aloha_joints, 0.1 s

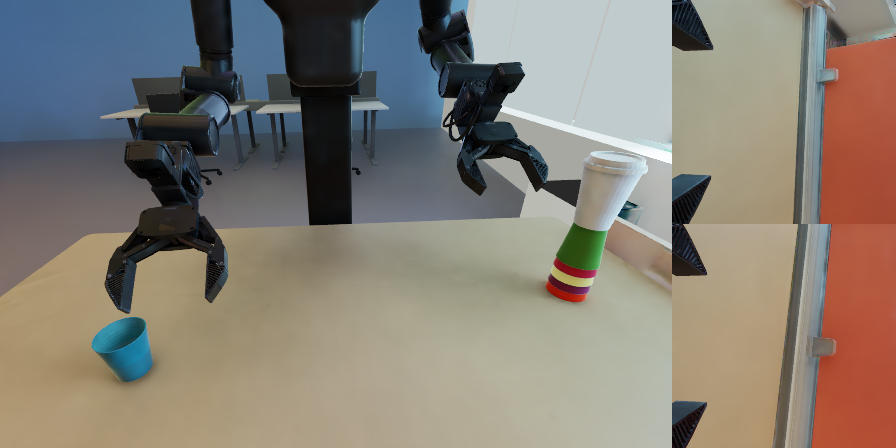R joints 10 -9 3 -99 -4 26 6, 484 -226 172, 81 12 -57, 15 -99 2, 103. L joints 52 19 11 -130 23 15 8, 301 326 251, 84 5 -54, 6 -100 -1, 103. Camera 806 -2 466, -89 2 -45, 3 100 -3
[0.910, 0.323, 0.184, -2.271, 0.401, 0.257, 0.143, 1.00, 0.170, -0.150, 0.053, -1.727, -0.062, 0.462, 0.110, 1.00]

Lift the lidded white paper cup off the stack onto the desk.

[1.040, 0.334, 0.229, -2.305, 0.445, 0.166, 0.159, 1.00, 0.170, -0.150, 0.053, -1.727, -0.062, 0.462, 0.110, 1.00]
